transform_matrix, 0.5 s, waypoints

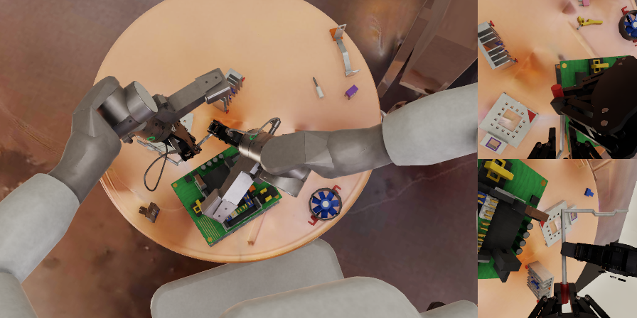R 434 -25 167, 56 31 -77, 53 58 62, 10. L 425 25 147, -10 -34 -93, -97 -19 17, 16. Camera 113 32 1304, 22 -7 -97, -30 -95 0
right matrix: -0.641 0.529 0.556 0.434 0.751 0.583 0.311 -0.025 -0.160 0.617 -0.771 0.167; gripper: 0.010
left matrix: 0.239 -0.966 -0.100 0.425 -0.920 -0.192 -0.341 0.025 0.311 0.173 -0.935 0.147; gripper: 0.016

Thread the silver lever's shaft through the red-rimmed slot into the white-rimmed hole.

right gripper: 0.000
left matrix: 0.240 -0.966 -0.100 0.423 -0.919 -0.193 -0.344 0.018 0.313 0.175 -0.934 0.131
